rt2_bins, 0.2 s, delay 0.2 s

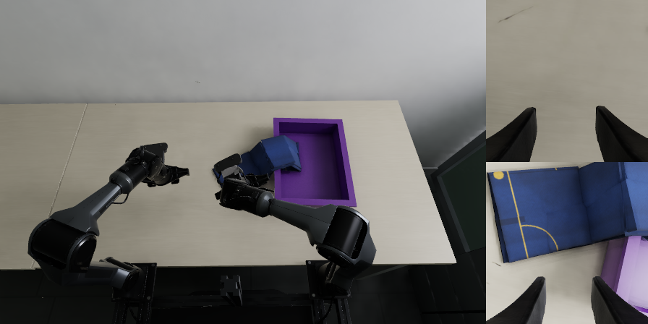R 263 -43 168, 49 -14 -86, 24 -93 29, 35. L 291 210 144, 24 0 -97, 13 -99 3, 45. Camera -102 -39 968, 49 0 -87, 0 -100 -1

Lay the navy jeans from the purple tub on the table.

0 126 112 135 136 123 126 163 129 113 123 128 134 134 143
